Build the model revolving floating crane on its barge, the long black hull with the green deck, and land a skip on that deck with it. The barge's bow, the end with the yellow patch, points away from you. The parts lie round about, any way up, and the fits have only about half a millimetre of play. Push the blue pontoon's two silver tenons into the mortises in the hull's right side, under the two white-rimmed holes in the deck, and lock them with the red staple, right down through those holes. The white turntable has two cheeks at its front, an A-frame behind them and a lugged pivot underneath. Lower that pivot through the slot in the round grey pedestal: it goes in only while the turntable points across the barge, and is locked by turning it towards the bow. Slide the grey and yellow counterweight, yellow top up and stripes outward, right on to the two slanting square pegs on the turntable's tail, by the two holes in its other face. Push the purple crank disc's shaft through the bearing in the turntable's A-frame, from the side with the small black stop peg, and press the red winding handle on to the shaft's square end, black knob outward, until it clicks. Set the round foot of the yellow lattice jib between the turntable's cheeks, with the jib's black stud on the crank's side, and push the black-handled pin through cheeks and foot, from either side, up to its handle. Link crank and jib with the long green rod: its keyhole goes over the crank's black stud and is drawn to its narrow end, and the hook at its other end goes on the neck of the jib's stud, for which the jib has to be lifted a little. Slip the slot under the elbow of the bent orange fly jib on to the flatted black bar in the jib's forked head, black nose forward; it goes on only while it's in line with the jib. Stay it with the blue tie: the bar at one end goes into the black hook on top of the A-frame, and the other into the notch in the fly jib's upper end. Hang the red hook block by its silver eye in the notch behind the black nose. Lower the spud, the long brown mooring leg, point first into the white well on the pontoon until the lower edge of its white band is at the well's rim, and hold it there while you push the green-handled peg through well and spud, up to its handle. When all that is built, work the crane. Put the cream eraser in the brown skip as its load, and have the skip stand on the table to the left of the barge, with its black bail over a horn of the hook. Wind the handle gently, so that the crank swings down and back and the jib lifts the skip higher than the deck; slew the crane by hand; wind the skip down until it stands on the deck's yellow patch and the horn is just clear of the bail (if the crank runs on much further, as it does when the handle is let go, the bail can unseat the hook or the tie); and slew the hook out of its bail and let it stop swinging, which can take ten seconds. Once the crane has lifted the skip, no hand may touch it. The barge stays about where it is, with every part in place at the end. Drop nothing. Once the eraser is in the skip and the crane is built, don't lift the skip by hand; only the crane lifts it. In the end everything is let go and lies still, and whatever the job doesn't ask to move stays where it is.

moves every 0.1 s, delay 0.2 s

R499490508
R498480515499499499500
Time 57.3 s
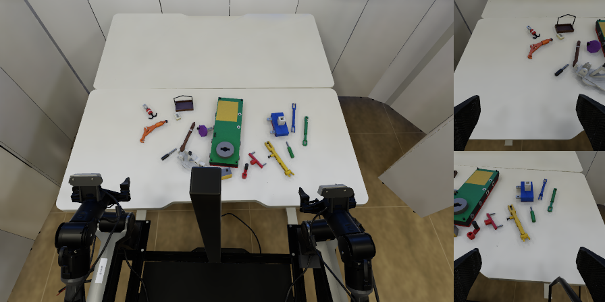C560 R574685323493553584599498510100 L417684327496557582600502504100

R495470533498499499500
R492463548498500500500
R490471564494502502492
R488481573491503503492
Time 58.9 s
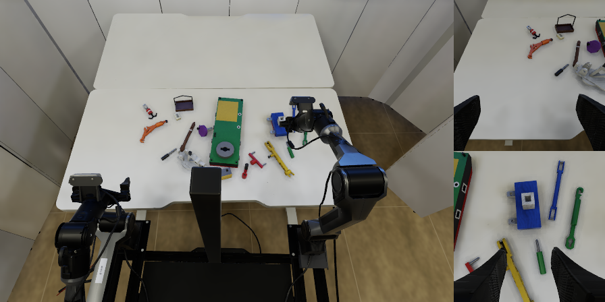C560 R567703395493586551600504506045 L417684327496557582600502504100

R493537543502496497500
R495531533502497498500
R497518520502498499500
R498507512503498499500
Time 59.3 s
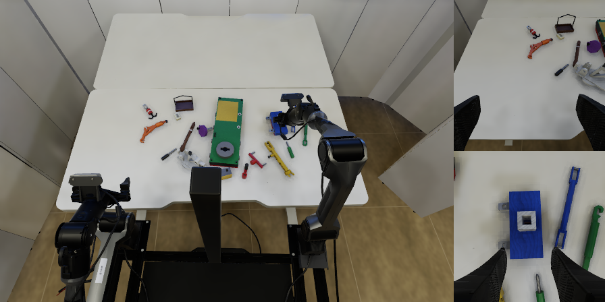C560 R565719410493587548599502510045 L417684327496557582600502504100

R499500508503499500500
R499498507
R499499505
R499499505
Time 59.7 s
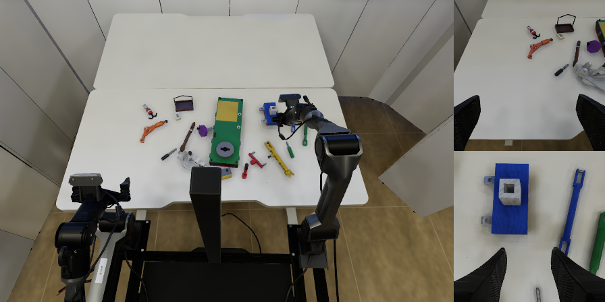C560 R565722413493587549599501511045 L417684327496557582600502504100

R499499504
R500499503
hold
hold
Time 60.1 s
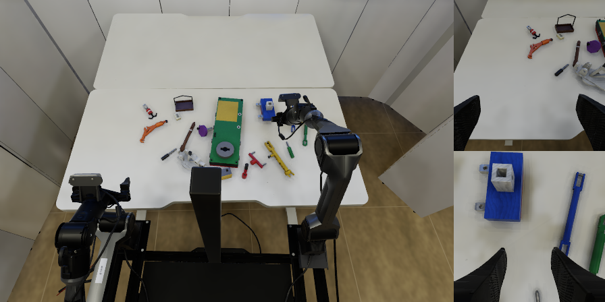C560 R565722414493586550599501512045 L417684327496557582600502504100

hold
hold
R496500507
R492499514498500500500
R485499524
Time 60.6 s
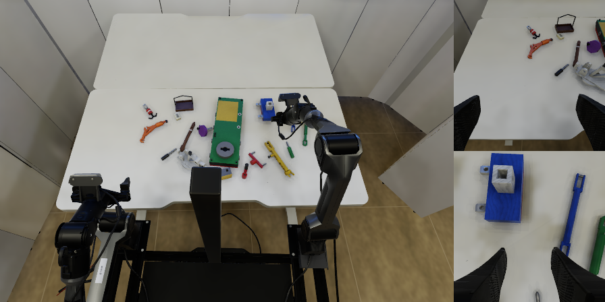C560 R565722415493586550599501512045 L417684327496557582600502504100

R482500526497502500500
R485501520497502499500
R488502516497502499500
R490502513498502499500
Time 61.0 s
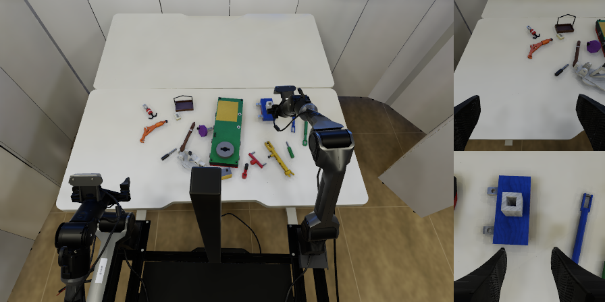C560 R560721424492586551599502512045 L417684327496557582600502504100

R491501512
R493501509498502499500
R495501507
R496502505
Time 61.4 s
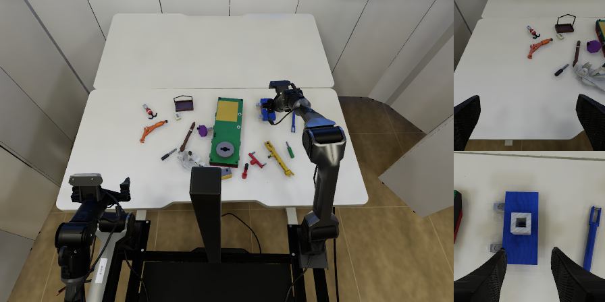C560 R556721430493586551599502510045 L417684327496557582600502504100

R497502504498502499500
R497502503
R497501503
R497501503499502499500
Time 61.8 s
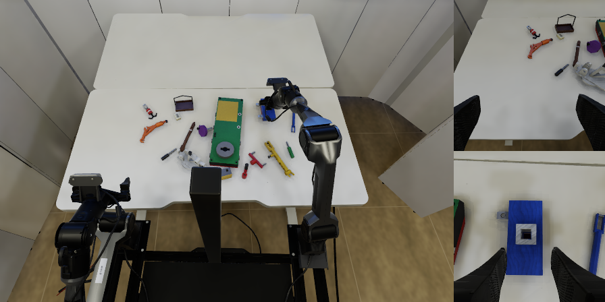C560 R554721434493586551600503508045 L417684327496557582600502504100

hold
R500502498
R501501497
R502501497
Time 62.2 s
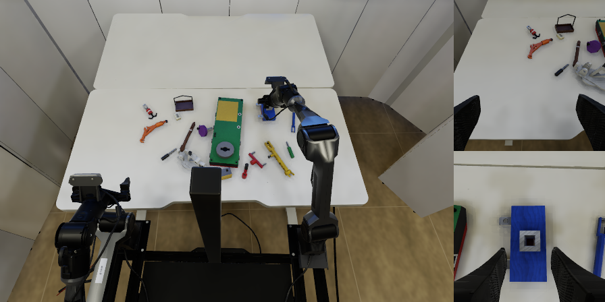C560 R553721435494585551600503507045 L417684327496557582600502504100

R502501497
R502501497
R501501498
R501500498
